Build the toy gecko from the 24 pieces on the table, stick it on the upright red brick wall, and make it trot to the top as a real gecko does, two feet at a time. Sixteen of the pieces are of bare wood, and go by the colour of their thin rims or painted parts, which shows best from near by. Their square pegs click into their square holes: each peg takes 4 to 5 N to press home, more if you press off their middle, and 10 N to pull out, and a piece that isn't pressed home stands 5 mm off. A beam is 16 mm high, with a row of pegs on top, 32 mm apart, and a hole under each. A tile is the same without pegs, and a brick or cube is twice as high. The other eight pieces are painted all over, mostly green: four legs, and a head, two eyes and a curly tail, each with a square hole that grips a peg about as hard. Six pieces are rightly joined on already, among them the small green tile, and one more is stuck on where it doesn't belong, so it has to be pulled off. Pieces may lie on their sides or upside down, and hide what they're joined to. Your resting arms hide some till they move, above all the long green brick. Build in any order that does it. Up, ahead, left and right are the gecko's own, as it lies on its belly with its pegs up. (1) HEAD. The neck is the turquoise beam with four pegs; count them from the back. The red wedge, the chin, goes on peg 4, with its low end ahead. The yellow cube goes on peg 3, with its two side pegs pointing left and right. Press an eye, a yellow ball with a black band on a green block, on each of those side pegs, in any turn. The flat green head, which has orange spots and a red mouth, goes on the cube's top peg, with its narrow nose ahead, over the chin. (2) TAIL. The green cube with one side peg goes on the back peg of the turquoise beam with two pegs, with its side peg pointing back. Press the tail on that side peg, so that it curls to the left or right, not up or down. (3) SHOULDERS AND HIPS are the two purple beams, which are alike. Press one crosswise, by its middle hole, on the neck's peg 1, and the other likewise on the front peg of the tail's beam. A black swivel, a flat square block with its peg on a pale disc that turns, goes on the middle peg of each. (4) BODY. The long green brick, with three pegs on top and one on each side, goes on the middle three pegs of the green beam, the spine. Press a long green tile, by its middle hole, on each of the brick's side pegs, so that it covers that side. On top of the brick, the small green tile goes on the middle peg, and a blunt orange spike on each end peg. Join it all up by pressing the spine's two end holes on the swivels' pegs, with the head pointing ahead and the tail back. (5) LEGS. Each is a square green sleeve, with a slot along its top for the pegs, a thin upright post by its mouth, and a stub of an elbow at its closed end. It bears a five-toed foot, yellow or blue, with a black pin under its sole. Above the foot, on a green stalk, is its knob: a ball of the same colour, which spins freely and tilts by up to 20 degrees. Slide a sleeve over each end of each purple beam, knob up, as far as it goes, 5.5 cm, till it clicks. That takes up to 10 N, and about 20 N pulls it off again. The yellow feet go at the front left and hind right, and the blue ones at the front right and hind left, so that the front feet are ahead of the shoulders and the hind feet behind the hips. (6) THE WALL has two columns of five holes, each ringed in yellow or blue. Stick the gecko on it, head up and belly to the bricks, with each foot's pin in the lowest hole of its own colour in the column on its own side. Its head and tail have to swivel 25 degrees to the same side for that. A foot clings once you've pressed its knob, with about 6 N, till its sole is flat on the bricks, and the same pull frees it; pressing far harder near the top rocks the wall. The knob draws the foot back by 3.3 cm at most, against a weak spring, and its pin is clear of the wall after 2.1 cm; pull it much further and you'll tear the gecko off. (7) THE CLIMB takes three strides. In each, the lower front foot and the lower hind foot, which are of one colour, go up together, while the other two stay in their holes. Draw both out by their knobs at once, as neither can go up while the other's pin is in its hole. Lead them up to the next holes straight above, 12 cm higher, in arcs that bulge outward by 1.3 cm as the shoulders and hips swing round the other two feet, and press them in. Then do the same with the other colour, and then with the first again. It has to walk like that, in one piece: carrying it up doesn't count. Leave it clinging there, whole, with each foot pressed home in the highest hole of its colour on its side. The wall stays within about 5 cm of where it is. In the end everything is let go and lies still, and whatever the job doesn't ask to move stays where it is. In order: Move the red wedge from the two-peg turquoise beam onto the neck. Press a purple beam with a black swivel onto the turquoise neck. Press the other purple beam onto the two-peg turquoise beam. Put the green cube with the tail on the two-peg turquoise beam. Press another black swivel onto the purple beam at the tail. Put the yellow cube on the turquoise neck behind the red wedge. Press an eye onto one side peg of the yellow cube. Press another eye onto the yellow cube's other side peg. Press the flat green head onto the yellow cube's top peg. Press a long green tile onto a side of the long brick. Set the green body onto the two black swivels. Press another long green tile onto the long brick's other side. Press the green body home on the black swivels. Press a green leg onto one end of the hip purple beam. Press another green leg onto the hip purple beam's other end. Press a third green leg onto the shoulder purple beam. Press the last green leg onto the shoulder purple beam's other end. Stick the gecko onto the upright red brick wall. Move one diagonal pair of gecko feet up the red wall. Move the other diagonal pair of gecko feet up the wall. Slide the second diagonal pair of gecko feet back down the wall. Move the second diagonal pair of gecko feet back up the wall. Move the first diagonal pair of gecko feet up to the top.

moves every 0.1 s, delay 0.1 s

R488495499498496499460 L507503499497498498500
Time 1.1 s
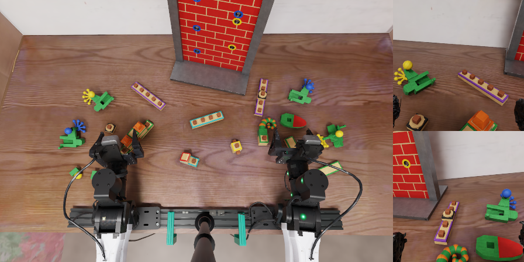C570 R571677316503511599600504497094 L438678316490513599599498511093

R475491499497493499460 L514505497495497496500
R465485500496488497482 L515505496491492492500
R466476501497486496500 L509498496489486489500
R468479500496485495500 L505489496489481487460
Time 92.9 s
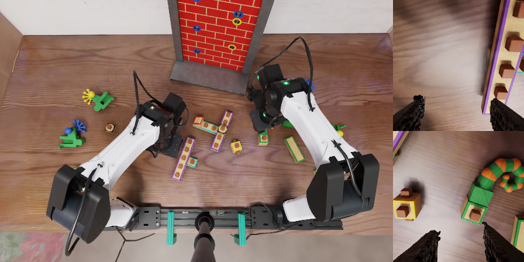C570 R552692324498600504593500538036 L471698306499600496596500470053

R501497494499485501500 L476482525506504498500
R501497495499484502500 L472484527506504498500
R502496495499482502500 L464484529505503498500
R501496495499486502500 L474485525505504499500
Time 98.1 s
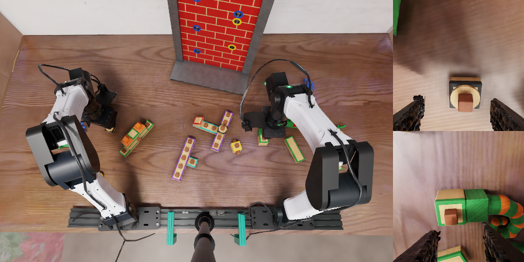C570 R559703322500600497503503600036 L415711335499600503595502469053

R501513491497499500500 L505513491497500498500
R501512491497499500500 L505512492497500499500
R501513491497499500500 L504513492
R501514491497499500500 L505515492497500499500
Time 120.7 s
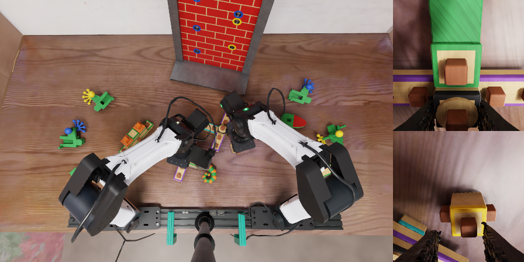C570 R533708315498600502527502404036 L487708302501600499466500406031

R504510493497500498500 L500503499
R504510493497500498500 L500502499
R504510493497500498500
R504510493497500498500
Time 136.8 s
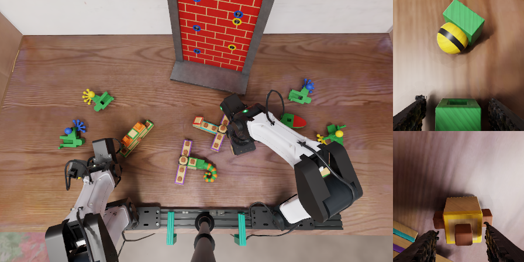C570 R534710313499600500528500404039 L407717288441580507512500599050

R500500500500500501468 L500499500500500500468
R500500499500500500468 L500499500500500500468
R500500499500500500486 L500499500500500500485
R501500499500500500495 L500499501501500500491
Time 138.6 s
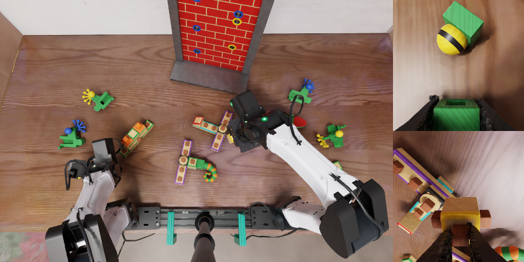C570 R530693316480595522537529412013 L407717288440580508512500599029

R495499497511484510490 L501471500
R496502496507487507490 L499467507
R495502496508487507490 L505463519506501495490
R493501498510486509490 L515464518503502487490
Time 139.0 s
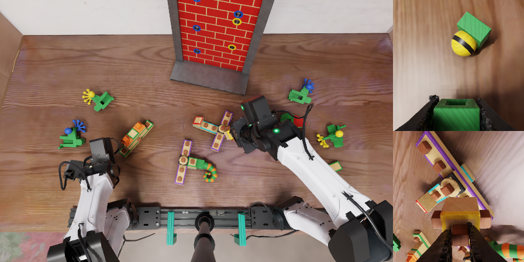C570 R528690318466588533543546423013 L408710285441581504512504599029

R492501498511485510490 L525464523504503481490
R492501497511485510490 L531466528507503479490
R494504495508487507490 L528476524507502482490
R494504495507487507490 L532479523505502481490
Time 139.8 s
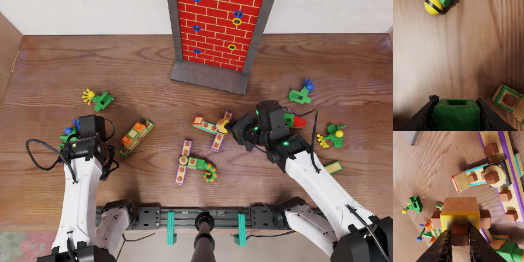C570 R523685322441568544545573449013 L423693293471595506518499598029

R493504496508488508490 L539477522503501480490
R493504495508488508490 L541476523503501480490
R492504495508487508490 L543475523503501479490
R492506494507488507490 L542476522503501480490
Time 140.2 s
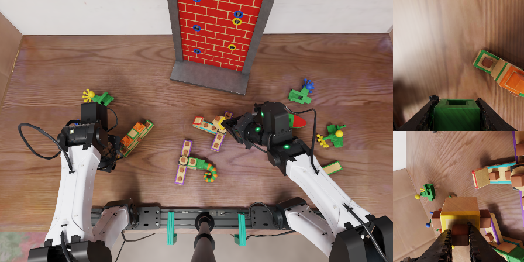C570 R520682323431555547541583463013 L433687298488599506521496598029

R492508494507487507490 L544476521502501479490
R492509494507487508490 L546476520501501479490
R492509494506488507490 L545476520501501479490
R492510493505488507490 L546476520501501479490
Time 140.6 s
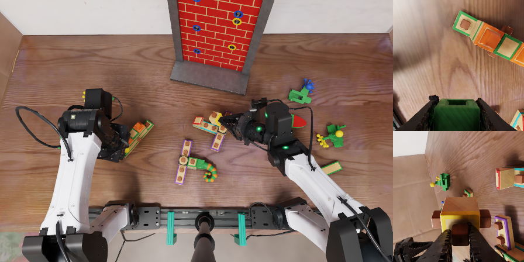C570 R517680325421541546536591480013 L444680303505600507522492597029

R492509494506488508490 L547475519501501478490
R493510494506488507490 L546476518500501478490
R493511492505488507490 L547476517499501478490
R493510492505488507490 L548476517499502477490
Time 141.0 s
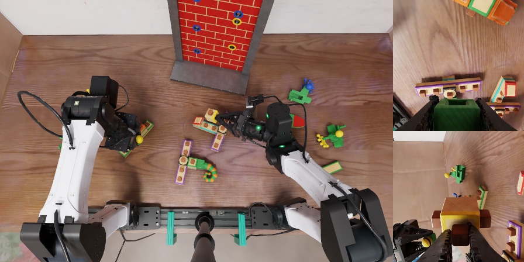C570 R514677327413526541527596498013 L457674309525597507523487597029

R494510493504489507490 L546476516499502478490
R494511493502489507490 L547476516499502478490
R495511493502489507490 L549475516499502477490
R496512492500490506490 L545477513498502478490
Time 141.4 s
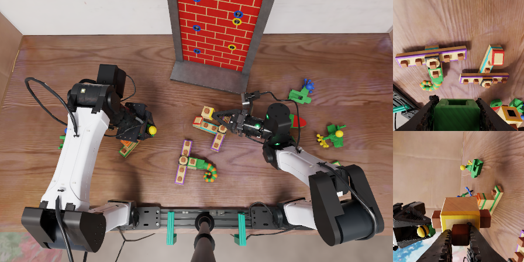C570 R511675328407512534518597514013 L469669313542591505523484596029

R496511493499491506490 L547476515498502477490
R496509494501491506490 L549475517498503475490
R497510495499492505490 L544477515498502478490
R496509497498492505490 L545478513498503476490
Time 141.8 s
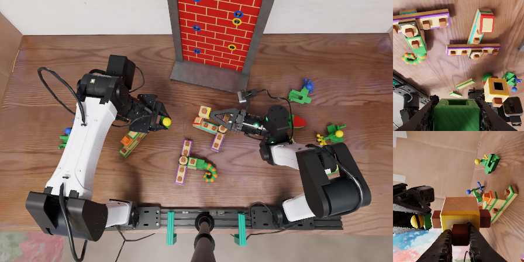C570 R509674328404504528510597523013 L479665318556583504522480595029

R494503500500492505490 L548476514498503474490
R496503502499494504490 L539479510497503478490
R498504501497496502490 L538482507495504477490
R499506499496498500490 L537483509496504476490
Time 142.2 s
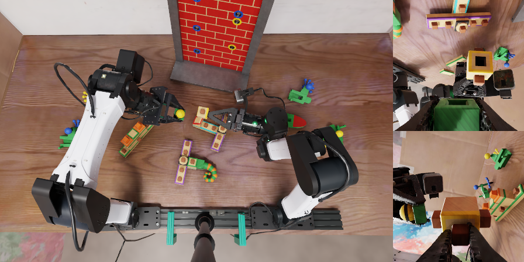C570 R508674328402498521503596527013 L489662323571571503520475595029

R500505500 L533486506496504479490
R500504500 L527496499493504483490
R500504500 L523504497492504486490
R500503501 L521508497492503488490
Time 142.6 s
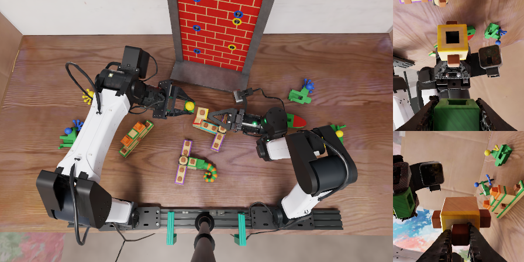C570 R508675327402498520503597525013 L497659327582557503518469593029

R500503501 L518507496492503490490
R500503501 L515506494492503492490
R500503501 L513506495493502494490
R500503501 L512508495493502495490
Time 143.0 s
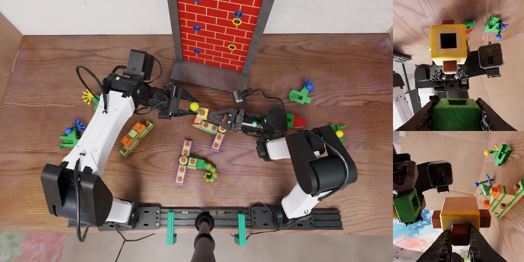C570 R508675327402498520503597525013 L500662328585553502517469594029

R500503500 L512508495493502496490
R500504500 L512508496494502496490
R500503500 L511506496494502496490
R500503501 L509504495494502496490
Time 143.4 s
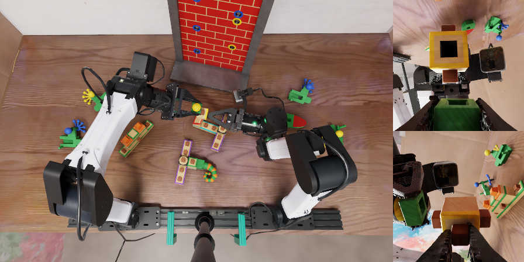C570 R508675327402498520503597525013 L501664328585553502517470594029

R500503500 L508503495494502496490
R500503500 L508502495495503496490
R500503500 L508501495495503496490
R500503500 L508501495495503496490
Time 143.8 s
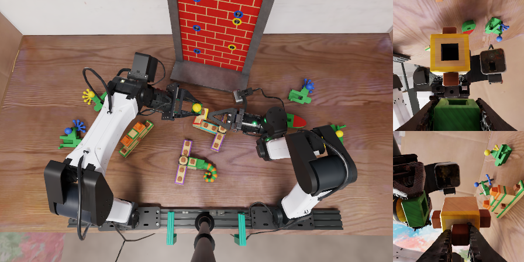C570 R508675327402498520503597525013 L501665328585553502517471594029

R500503500 L508500495495503496490
R500502500 L508500495496503496490
L508500494496503496490
L507500494496503496490
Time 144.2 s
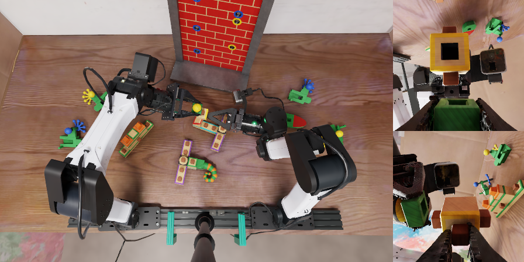C570 R508675327402498520503597525013 L501665328585553501517471594029

L507500494496503496490
L508499494496503496490
L508499494496503496490
L507500494496503496490
R500500499501500500490 L509501493495503496490
R499499499 L510503492495504497490
R498498498501499501490 L511504491495505497490
R498497498 L511505491495505497490
R498498498 L509504492495504497490
R499498499 L508503493496504497490
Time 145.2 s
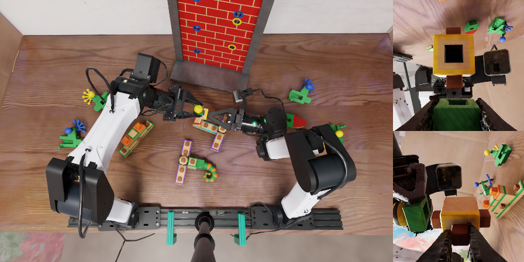C570 R508675327402498520503597525013 L502666327585553500518472594029

R499498499 L507502493496504497490
R499498499 L507502493496504497490
R499498499 L507502494496503497490
R499498499 L508501495496503496490
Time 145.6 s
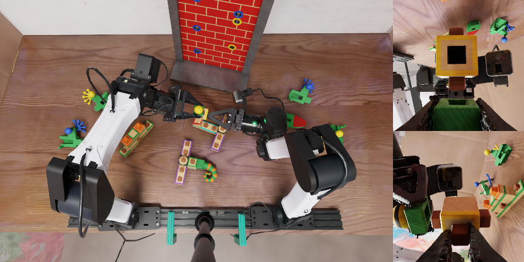C570 R508675327402498519503597525013 L502666327585553499519473594029

R499498499 L508501494496503496490
R499499499 L507501494496503496490
L507501494496503496490
L508500495497503496490
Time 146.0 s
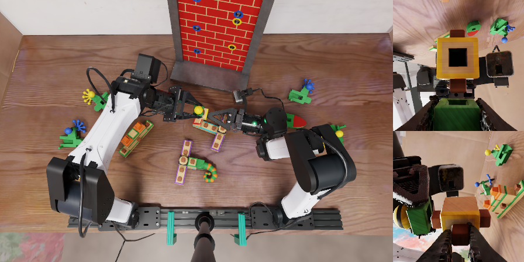C570 R508675327402497519502597525013 L502666327585553499519473594029

L508500495497503496490
L508500495496503496490
L507501494496503497490
L507500494496503497490
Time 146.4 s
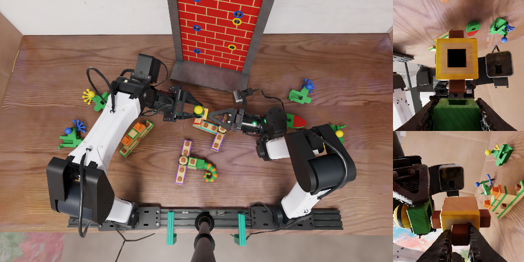C570 R508675327402497519502597525013 L502666327585553499519473594029

L508500494496503496490
L508500495496503496490
R500497499502500501490 L508497494498503496490
R500494499504500501490 L509493493500504496490
R500494498504499501490 L510490492501504496490
R500493498504499502490 L510487492502504496490
R500491498505499502490 L510484492504503496490
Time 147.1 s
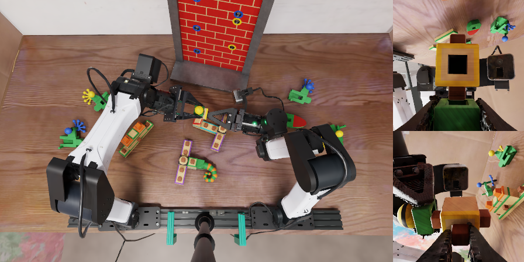C570 R508673327402495519501596529013 L502666326585553499519472594029

R500490498505499502490 L510484492505503496490
R499493498504499502490 L508487492503503497490
R500493499503500502490 L506491493500502497490
R500493499503500502490 L505494494499502498490
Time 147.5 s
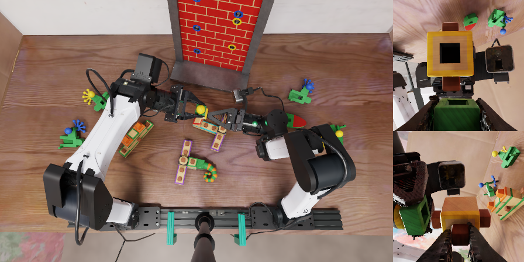C570 R507672326402494518500595531013 L504663326586552500520466592029

R500493499503500502490 L505495494498502498490
R500493499503500502490 L506494494499502498490
R500493500503500502490 L506494494499502497490
R500493500503500502490 L506494494499502497490
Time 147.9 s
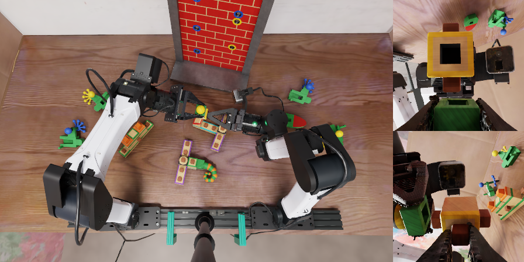C570 R507672326402494518500595532013 L504663325585552500520467592029

R500495500503500501490 L506494494499502497490
R501496500 L506494494499502497490
R501496500 L505494494499502497490
R501496500 L504494495499502497490
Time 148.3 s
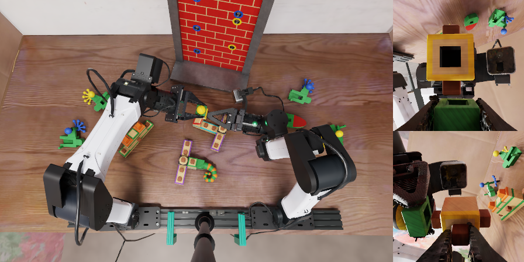C570 R507671326402494518500595532013 L504663325586552500521466592029

R501496500 L503495496499501497490
R501496500 L503495496
R501497500 L503496496
R500498501 L503496496
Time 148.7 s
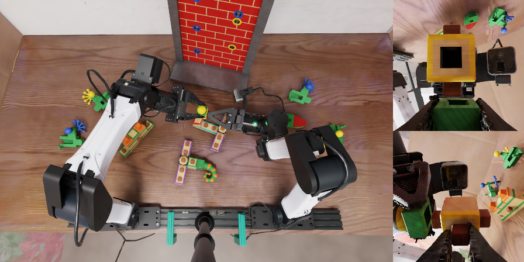C570 R507671326402494518500594533013 L504662325586551500520466592029

L503496496
L503496496
L503496496
L503496496
L503496496
L503496496
L502497497
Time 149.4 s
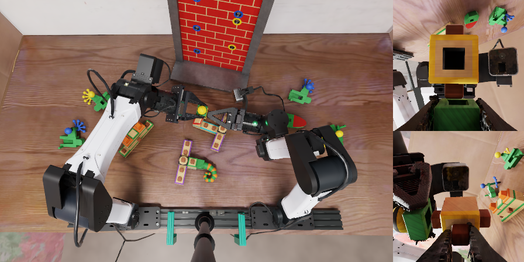C570 R507670326402493518500594534013 L505662325586551500520467592029

L501498498
hold
hold
hold
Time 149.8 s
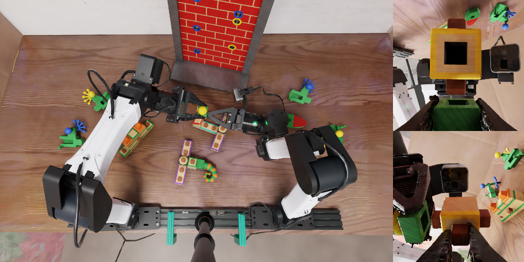C570 R507670326402493518500594534013 L505661324587550499520467592029

R501503501498501499490 L500503502498501500490
R502507502497501498490 L500506504497501499490
R503509503496501498490 L500509506496500499490
R504510504496502498490 L500513509496500499490
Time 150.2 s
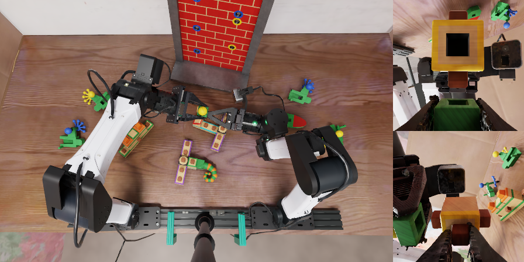C570 R507671326402495518501595532013 L505661324587549498521468592029

R503508502497501498490 L500512508496500499490
R503508502497501498490 L499513508495500499490
R504509503497501498490 L499514508495500499490
R504508503497501498490 L498514509496500499490
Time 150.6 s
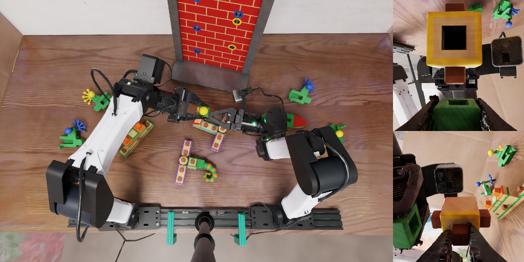C570 R507673327402497518503595530013 L506663324588547495521469593029

R505508503496502498490 L497514510496500500490
R505509503496502498490 L497515510496500499490
R505507503497502498490 L497514510496500499490
R505505503 L497510509
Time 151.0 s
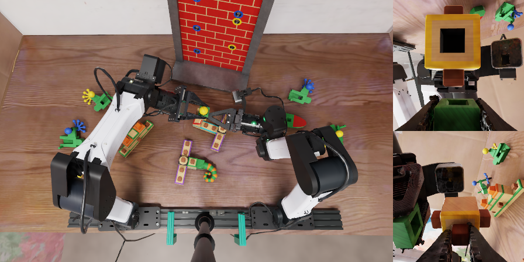C570 R507676327402500519505597525013 L506666326589546493521474594029

R505502503 L498507507
R504501502 L498506507
R504501502 L498506507
R504501502 L497506507
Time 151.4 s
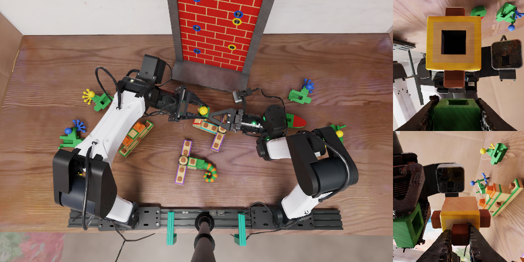C570 R508676327402501519506597526013 L506666326589545492521474594029

R504502502 L497506507
R504502502 L497506507
R504502502 L497506507
R504502502 L497506507
R504502502 L498505506
R503502501 L499501504
R502501500 L500498503
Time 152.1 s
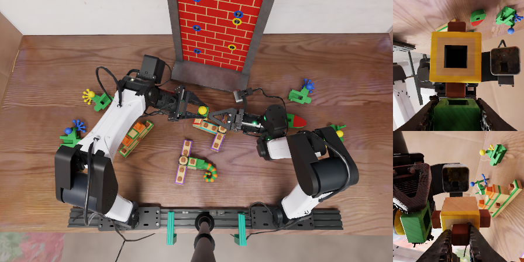C570 R508676328402501520506597525013 L506668327589545492521475595029

L500498502
L500498502
L500498502
L500498502
L500498502
L500498502
L500498502
L501498502
L501498501
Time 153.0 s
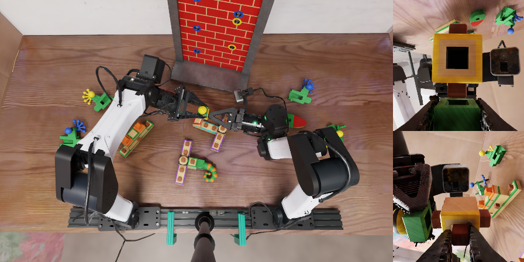C570 R509676328402501520506597525013 L505668327589545492521475595029

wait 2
L500499500
L499500500
L499501500
L498502500
L499504500500501501490
L500507500498501501490
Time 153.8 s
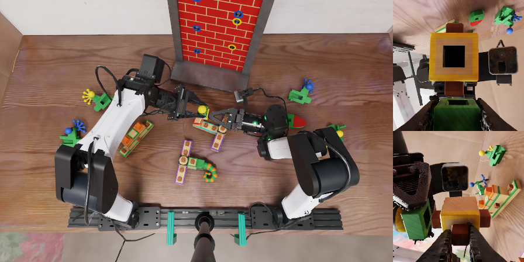C570 R509676328402501520506597525013 L505668327589546492521475595029

L500508501
L500508502498500501490
L500506501
L500507502
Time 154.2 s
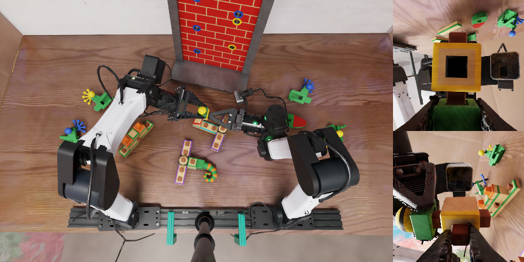C570 R509677328402501520506597524013 L505670327589545491522477595029

L500507501
L500506501
L499506501
L499507501
L499507501
L499506501
L499506501
L499507501
L499506501
L499506501
L499506501
L499506501
L499506501
L499506501
L499507501501499501490
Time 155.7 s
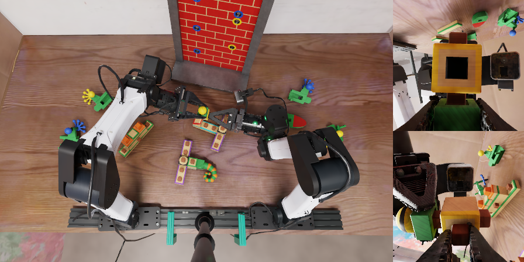C570 R509677328402501521506597524013 L505670328589545490522477595029

L499506501
L499507499500499500490
R497491495506496501490 L496517499498498504490
R496482494510495502490 L493527499496496509490
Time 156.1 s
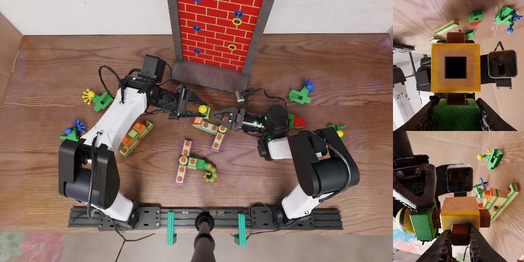C570 R509677329403501523507597524013 L506670329590544492522473594029

R495475492514494503490 L489536500495495513490
R494471490517493503490 L485546501494493518490
R494473491515493503490 L485545501494493518490
R494477491513493502490 L484547502493493518490
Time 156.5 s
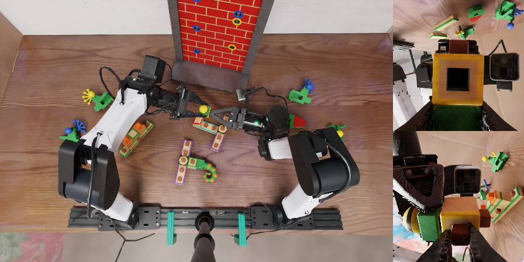C570 R509674329403498523505595530013 L506669328591541491522472593029

R494479492512493501490 L485550502493493519490
R495486494508494500490 L487543502493494516490
R496491495505495500490 L489537502494495513490
R496495496503496500490 L491532502495495512490
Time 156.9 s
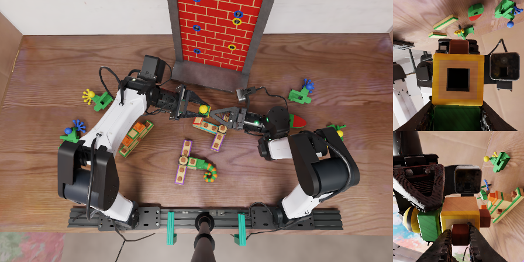C570 R509674329403498522505595530013 L506669328591541491522472593029

R496494496503496500490 L491531501495495511490
R497497497501497500490 L492527501496496510490
R497499498500497499490 L493524500496496509490
R498501498499498499490 L494520500497497508490
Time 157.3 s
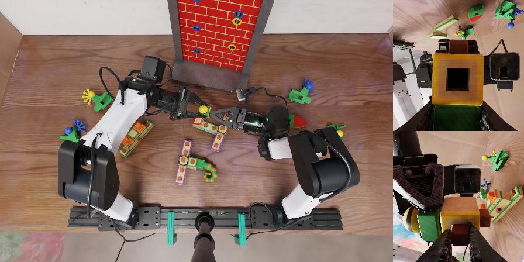C570 R509675329402499522505596529013 L506669328590542491522472594029

R498502499499499499490 L495516500497497506490
R498502500499499499490 L496510500498498504490
R499504500497500499490 L497507499498498503490
R499503500 L497506499498498503490
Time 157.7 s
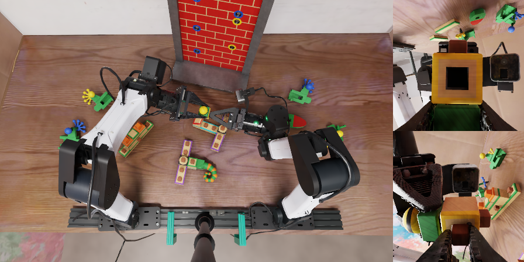C570 R509676328402501522506596526013 L506671328590543491522474594029

R499502500 L496506499499498503490
R499502500 L496506499499498502490
R499502500 L496506499499498502490
L497505499499498502490
